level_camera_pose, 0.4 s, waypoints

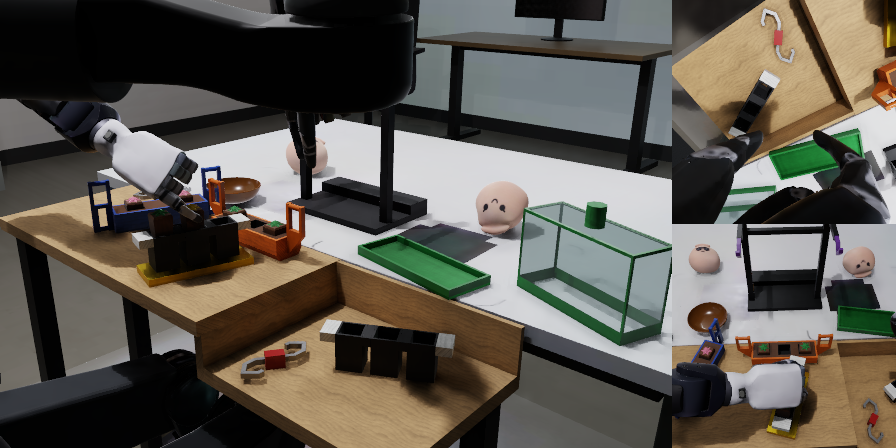R -39 213 818, 9 100 2, -30 1 95, 39, tips -4 92 169, -5 148 186, -15 93 120, -33 96 122, -55 97 119. L -212 332 948, 55 77 33, 51 0 -86, 30, tips -1 108 159, 0 162 168, 8 104 106, 27 105 107, 46 109 110. Camera 418, 0 34 94, 100 1 0
R490553454509600502470501595039t500500500i500500500m500500500r500500500l500500500 L447583487555577533551500414030t500500500i500500500m500500500r500500500l500500500

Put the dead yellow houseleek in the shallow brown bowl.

R490553454509600502470501595045t500501500 L447583487556576533551500414013t500501500i500498500
